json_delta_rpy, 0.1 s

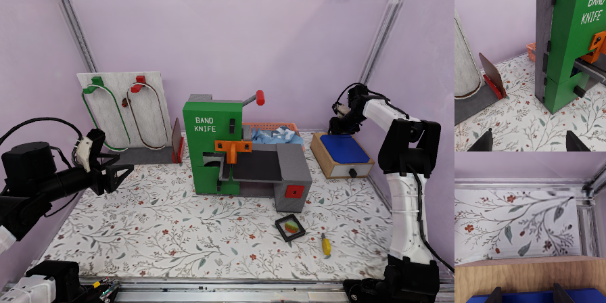R 604 -456 103, 56 3 -83, 5 -100 0, 44. L 252 293 252, 76 -59 -26, -62 -79 -1, 66. Camera -174 6 647, 77 1 -64, 0 -100 -1

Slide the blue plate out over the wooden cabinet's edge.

{"right": {"position": {"x": -0.1, "y": 0.0, "z": -0.8}, "rotation": {"roll": 0.2, "pitch": 0.0, "yaw": 0.0}}}
